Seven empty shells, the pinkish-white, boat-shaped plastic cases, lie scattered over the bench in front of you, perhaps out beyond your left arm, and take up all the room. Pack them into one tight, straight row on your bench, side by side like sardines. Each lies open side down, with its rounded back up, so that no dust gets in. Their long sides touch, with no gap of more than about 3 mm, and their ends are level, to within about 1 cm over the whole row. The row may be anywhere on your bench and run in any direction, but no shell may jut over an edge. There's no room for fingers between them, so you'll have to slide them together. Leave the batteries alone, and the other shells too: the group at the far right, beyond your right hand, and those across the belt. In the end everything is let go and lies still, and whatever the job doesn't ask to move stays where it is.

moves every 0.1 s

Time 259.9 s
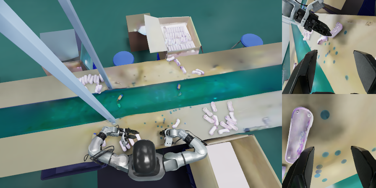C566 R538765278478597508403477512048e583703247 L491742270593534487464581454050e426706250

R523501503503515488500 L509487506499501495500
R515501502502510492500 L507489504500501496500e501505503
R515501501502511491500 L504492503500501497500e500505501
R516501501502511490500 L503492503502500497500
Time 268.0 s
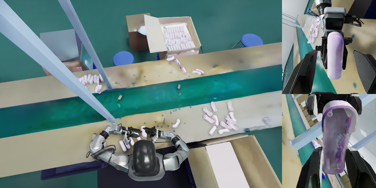C566 R499744285405476519530416546027e569739247 L497741272595529485467582454050e427709253

L524510499
L517508500500499500493
L510506500500499500493
L505503500500500500488
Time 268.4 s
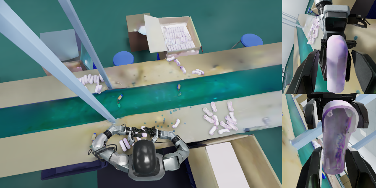C566 R499744285405476519530416546027e569739247 L503743272595529486468583454043e429711256

L503502500500500500491
L501501500500500500477
L500501500500500501481
L499500499499500500491
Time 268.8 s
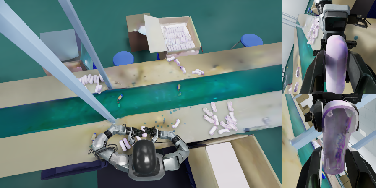C566 R499744285405475519531416546027e569739247 L503743272595529486468583454026e429711256

L499500499499500500492
R501500500500500499514 L499500499499500500492
R501500500500500499511 L499500499499500500492
R505502500500500500519
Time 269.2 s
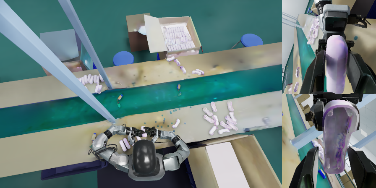C566 R499744285405476519530416546039e569739247 L503743272595529486468583453026e429711256

R510503500500500500512
R523509499501500500509 L500507500500500507490
R533513498 L500513500500500514490
R525511498 L500511501500499512490
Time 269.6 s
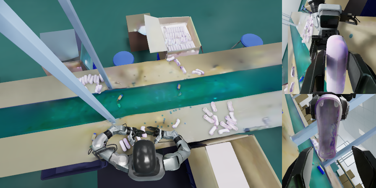C566 R507747285405475519531416545051e570737247 L503745272592537485461579453026e429710257

R522508499499501493500 L499517500500498514490
R523507502499503487500 L499525500500499518490
R532507504499504485500 L499526501501499521490
R536507506500505486500 L499523501501499520490
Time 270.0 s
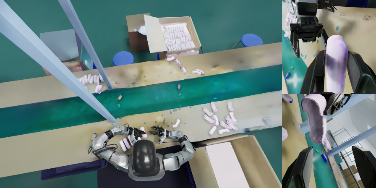C566 R516750286403490522519413545051e575732245 L503752272582555486445569453026e430709258

R535507505500504488500 L499518500500499516490
R537509506499505487500 L500517500500499516490
R539511505499504486500 L499516500500499517490
R538510505499504487500 L499514501501499516490
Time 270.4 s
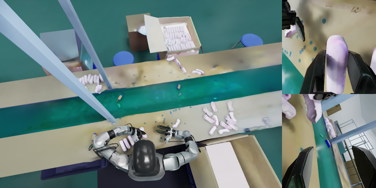C566 R528752288404504527508411544051e579726245 L503758272570570486433557452026e432708260

R538511505499504486500 L499513501501499516490
R541511506499505485500 L499513501501499517490e509502510
R539510505499504486500 L498512501501499516490e509503510
R540511505499504485500 L499509503502498516490
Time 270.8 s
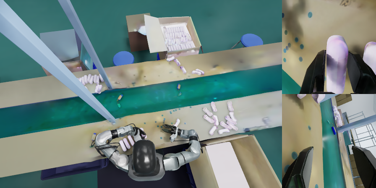C566 R540755290407519531496410544051e580722246 L502763271555582486424542451026e435708264

R543512504499505483500 L499509503502499518490
R538510503499505485500 L499507503502499515490
R537510503499505484500 L497508503501498517490
R540511504499506481500 L496509502501498520490
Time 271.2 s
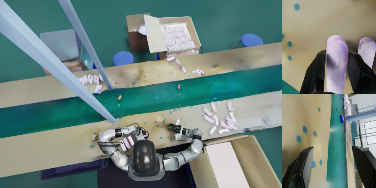C566 R551758292413534535483411543051e581719247 L502765271538591486417527451026e441707269

R542512504498507478500 L497509502502498523490
R540511503498507478500 L495509504502497524490
R535509504499507478500 L495508505502497521490
R533507505499508479500 L495507507502497518490
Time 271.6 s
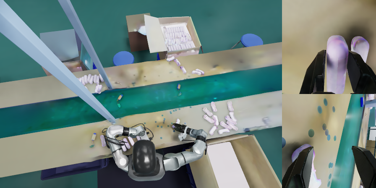C566 R563763293427556540463420547051e583715246 L502768270513598485413504451026e452706275

R528504506500508479500 L497504507502498511490
R526502507501507480500e505478489 L498501506502498505490
R517499506502505487500e503483494 L499499506503499501490
R515501505501505486500 L500499505
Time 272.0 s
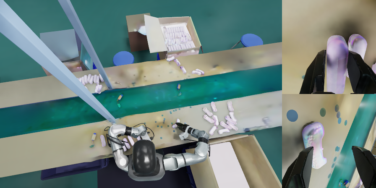C566 R569764295442569544451428548051e584709242 L501769271507599484414498449026e455706277

R516502502499506485500 L500499505
R515499503500505487500 L501499505
R512497506501505488500 L501499504
R514498505501505486500 L501499503
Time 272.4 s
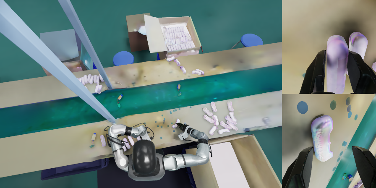C566 R572765295455577546443436552051e585704240 L501769271506599486414498449026e455705277

R514498505501505485500
R513499505501504488500
R513500505501504489500
R514501503501504490500
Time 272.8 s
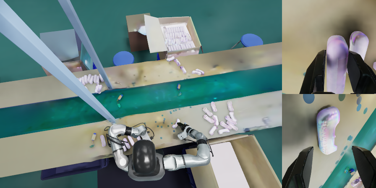C566 R574766296467581548437443553051e584701239 L501768272507599487414499449026e455705277

R511500502501503492500
R509498503501502495500
R508497502501501497500
R508497502
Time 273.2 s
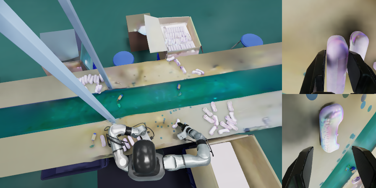C566 R575766296470582548436445554051e584700239 L501768272507599487414499449026e455705277

R508497502
R508498501
R506498501
R504499500
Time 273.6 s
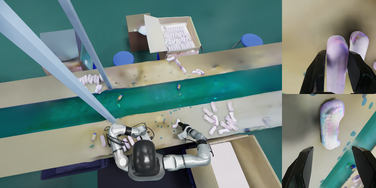C566 R576765296471582549436445554051e584700239 L501768272507599487414499449026e455705277

R503499500
hold
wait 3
R496510504 L500512501
R491519509500501499500 L501523501
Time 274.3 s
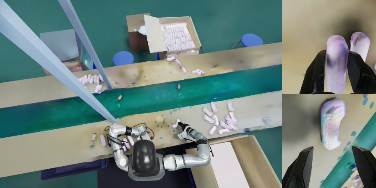C566 R575767297471582549436445554051e584701239 L501770272507599487414499450026e455706277

R489524511 L500527501
R491523510 L499524501
R494517506499500499495 L498517501
R498511504499500499495 L499512500
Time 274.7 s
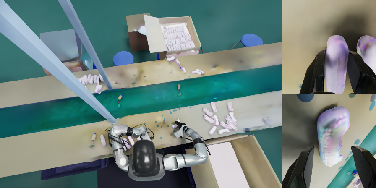C566 R572774301473582550436446554048e585709240 L501778272507599487414499449026e457711277

R499505501500500499489 L499506500
R498503500500499500491 L499504499
R498502500500500500478 L499503499
R497501500500499500481 L498503499
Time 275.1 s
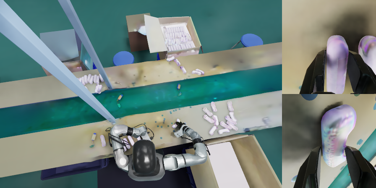C566 R573775301474582550435446554030e584710240 L501779272507599488414500449026e457711277

R496500500500499501490 L499503499499500500514
R497500500500500501492 L499502498499500500507
R497488499497502501492 L499498499500499501505
R496475499495504501492 L499494499
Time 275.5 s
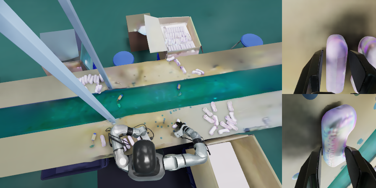C566 R573773300475584548435449556029e584708240 L501779272506599488414499449034e457711277

R488469499490510503490 L498481499
R479471498487514504490 L497470499499501500500
R469475497485517505490 L486469499
R464477496484518505490 L476473496499503500500
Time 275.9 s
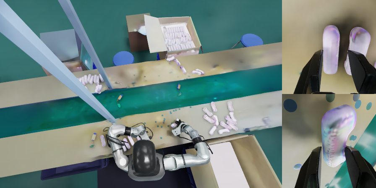C566 R567764300481591538446458573029e584701240 L497770273506599488414499449034e452706275

R464484495485516505490 L467484495499503500500
R469491494486515503490 L464493494499504500500
R475495494488513502490 L464500494499504501500
R476497494488513502490 L463500495499505501509
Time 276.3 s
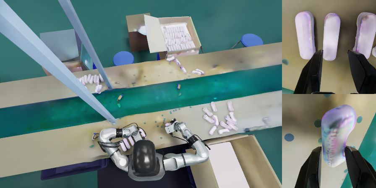C566 R556760298484595526461470587029e584703243 L484767272506599488414499450036e440701268

R477497494488513502490 L462500495499505501509
R477499493488512502490 L462501496500504501505
R478499492488512501490 L463501495500504501505
R477500492487512501490 L461501495499504501505
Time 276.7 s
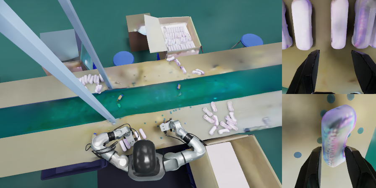C566 R548760296484598515474482595029e582709250 L471767271505599489412499452045e431700258

R478500493488512500490 L462501496499504502500
R480500494488512500490 L461501497499504502505
R480500494488512500490 L461502496499504501505
R480500494489512500490 L461502496498503501500
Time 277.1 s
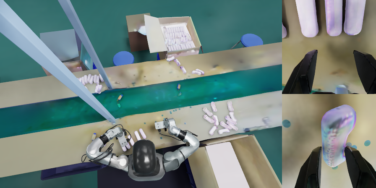C566 R539760294484599502487496599029e576714259 L456767270503599489411498454050e426699247

R479500495488513500490 L462502496498503501500
R477500495487514500490e479495527 L460502496498503501500
R479499496489512500490e481492524 L465502496
R477502491486513500490 L464502495
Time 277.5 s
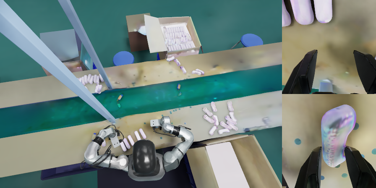C566 R531760293484598491502510600029e569713268 L443767269502599489410497457051e424699242

R472503490484515501490 L462501495499502500500
R471500493483517502490 L461501495499502501500
R475499494482518502490 L464501496498503501500
R478500495483518502490 L468501497
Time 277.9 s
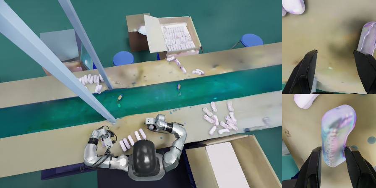C566 R522761289479594474521530593029e559715274 L431767268501599489409496459051e424699240

R478499496483518502490 L470501497499502501500
R480500497483518502490e480496510 L474501497
R481499498484517502490e482495509 L476501497500502501500
R483501496483517502490 L479500497500502501500
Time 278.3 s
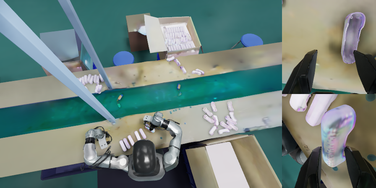C566 R516763287471587461539548578029e553716277 L422767268500599489408496462051e424699241

R484502496483516502490 L480500497499502502500
R490500499489510502490 L487501498
R490500499489510502490 L489501498499501501500
R489500499489511503490 L490501498
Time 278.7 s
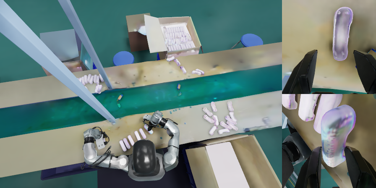C566 R513765286463580452550560562029e549717278 L418767267499599490407495464051e424699242

R490499500491509502490 L491501498
R492499500491509502490e493494503 L492502498499501501500
R492499499490509502490e492494504 L492502498
R491500498489510503490 L492503498
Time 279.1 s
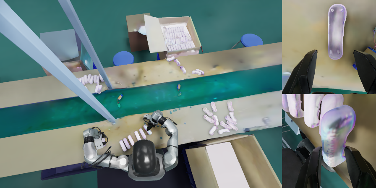C566 R512766285456573448557568547029e546717278 L415767267498599490406495465051e424699242

R491501498490509502490 L494502497
R491501499491508502490 L496502497
R493501500494505502490 L498501498
R495499500497502501490 L498501498
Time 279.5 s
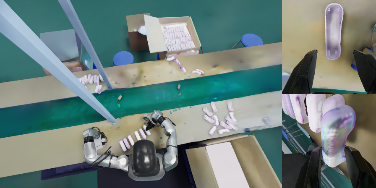C566 R510767284450567446560572534029e543718278 L414768267498599489406494466051e425699243

R496498500e497494502 L498501498
R496497500e498493502 L499501498
R497497500
R498498500
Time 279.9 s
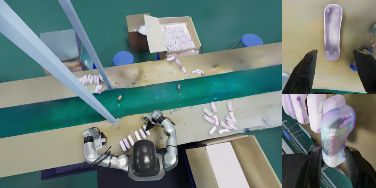C566 R510767284449567445560573533029e543717279 L414768267498599489406494465051e424699243

R498498500
R498498501
R498498501
hold
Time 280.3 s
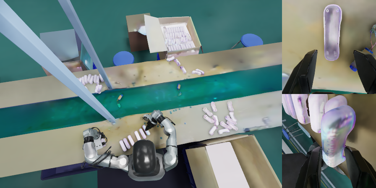C566 R509767284450567445560572534029e542716279 L414768267498599489407494465051e424699243

hold
hold
hold
R500510498500500501490 L501511501501500499500
R501521496500500502490 L502522502502499497500
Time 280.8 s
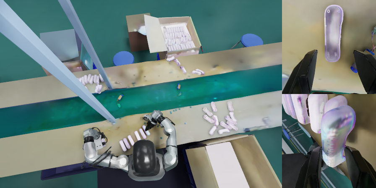C566 R509768284449566445559573534029e542717279 L415770267499599489407495464051e425700243

R501526497 L501528502
R502524501 L499527501
R503517502 L497519502501500501493
R504512501 L497511501501500501493
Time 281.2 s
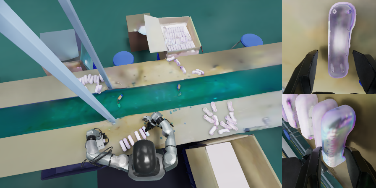C566 R508775283448565445557575533029e540721277 L415778267501599490407498464048e425703246

R504508500 L497505501501500501487
R503506500 L497503499500500501491
R503505500 L498501498500500501478
R503504499e500496501 L497500498499500501481
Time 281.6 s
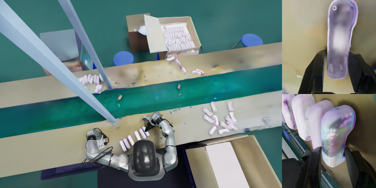C566 R509776284448566445558574534029e539721277 L415779267501600491407498464027e425703246

R503502499500500499514e502494502 L498500498500500501490
R500499498500500500508 L498500498499500501492
R507496502500500499510 L499487499502500498492
R514493507 L500475500504500495492
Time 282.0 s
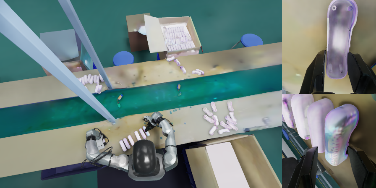C566 R509775284448565445557575534040e541719278 L414777267502600492407499463026e425702244

R512482507500501502500 L505469501509499489490
R508474505502502503500 L511472502512499485490
R498477504502504510500 L516476504514499484490
R488484502502505516500 L521479507515499483490
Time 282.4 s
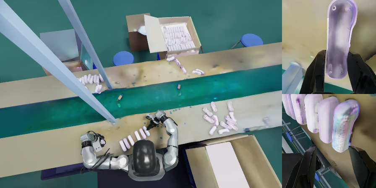C566 R512768286441562448554578533042e547716278 L418768268518598508410519461026e424699236

R484488506503507519500 L526486509515499482490
R483484508504508520500 L529491510516499482490
R483478509505508521505 L534495512517499482490
R484474508505508521505 L539495511516498481490
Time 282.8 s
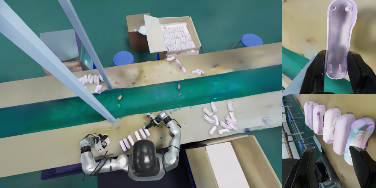C566 R507764288424548456538587531045e552718276 L427765270536589526417544466026e424698229

R486474508505507520505 L543496513516498482490
R487477506504507519500 L544495513515497483490
R490483505503505514500 L536496510511498487490
R491484505503505513500 L536496510510498487490
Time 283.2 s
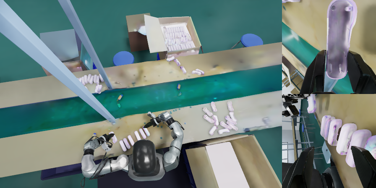C566 R503758290413534464523592532049e557721274 L441764275549577541427562473026e424698226

R492484505503505514500 L538497510511498487490
R494486504503505514500 L538497509510498487490
R494485504503506515500 L539495509511497487490
R493485504504507516500 L541494510512497485490
